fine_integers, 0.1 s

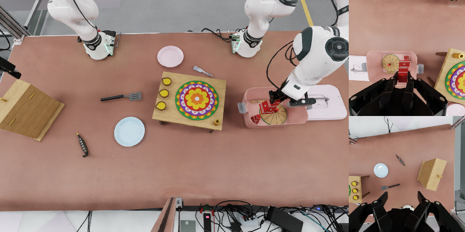R 515 -578 514, 0 3 -100, -12 -99 -3, 89. L 523 491 292, 0 2 -100, 7 -100 -2, 31. Camera 869 35 1046, -34 -2 -94, 0 100 -2
51506,-57785,51380,-31006,1934,0,8900,52329,49143,29213,-31179,-1036,-43,3121

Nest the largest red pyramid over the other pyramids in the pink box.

51506,-57786,51381,-31005,1937,-1,8900,53571,49418,25023,-31446,-1116,48,37
